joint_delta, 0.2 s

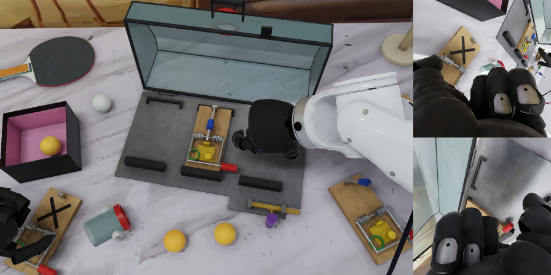R joints -44 -52 20 -83 -89 -39 2, 503 -93 82, 34 -22 -91, -48 -88 3, 74, tips -80 -87 191, -72 -184 207, -50 -116 104, -25 -109 113, -14 -107 107. L joints 38 -11 0 -86 133 4 68, 334 327 88, 41 -14 -90, -34 -94 -1, 73, tips -45 93 214, -30 181 219, -23 116 122, -2 109 119, 11 106 111. Camera 158 -5 698, 47 4 -88, 2 -100 -4

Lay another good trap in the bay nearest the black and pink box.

R467557521444526535546503t500500500i500500500m500500500r500500500 L500500500500500500500503t501500500i500500500
